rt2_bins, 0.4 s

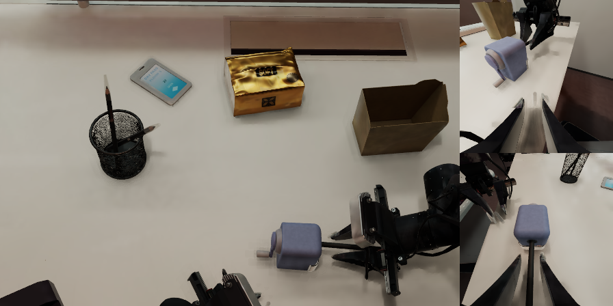R 336 -184 52, -3 82 -57, 100 2 -2, 27. L 236 -58 26, 47 -79 -40, -86 -51 1, 30. Camera 27 4 866, 50 0 -87, 5 -100 3

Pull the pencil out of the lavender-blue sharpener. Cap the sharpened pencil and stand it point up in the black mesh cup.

0 128 132 126 128 128 128 255 131 123 129 128 128 127 255
